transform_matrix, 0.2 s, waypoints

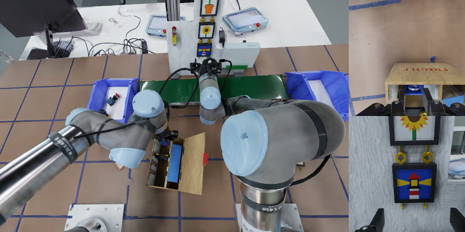R 779 -148 180, 95 -4 -32, -4 -100 0, 87. L 377 59 154, -1 -1 -100, -14 -99 1, 28. Camera 183 -26 814, 41 5 -91, -1 -100 -6
right matrix: 0.324 -0.042 0.945 0.779 -0.015 -0.999 -0.039 -0.148 0.946 -0.001 -0.324 0.180; gripper: 0.087
left matrix: 0.991 -0.135 -0.012 0.377 -0.136 -0.991 -0.007 0.059 -0.011 0.009 -1.000 0.154; gripper: 0.028

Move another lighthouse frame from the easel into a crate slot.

right matrix: 0.325 -0.042 0.945 0.779 -0.015 -0.999 -0.039 -0.148 0.946 -0.002 -0.325 0.180; gripper: 0.088
left matrix: 0.999 -0.047 -0.012 0.386 -0.047 -0.999 -0.008 0.057 -0.011 0.009 -1.000 0.212
